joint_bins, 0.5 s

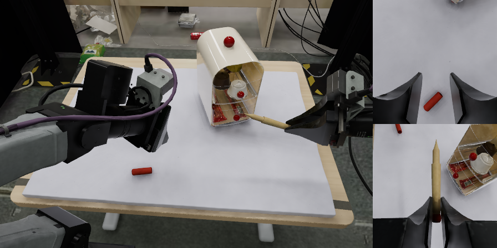R joints 16 66 28 13 -56 -39, 250 -102 150, 25 94 -24, 94 -17 29, 11. L joints -22 56 29 -11 10 8, 257 181 101, 65 -44 -62, -57 -82 0, 41. Camera -116 73 557, 66 7 -75, 8 -100 -3

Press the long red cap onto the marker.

173 185 170 110 149 129 0 185 140 133 92 206 213 116
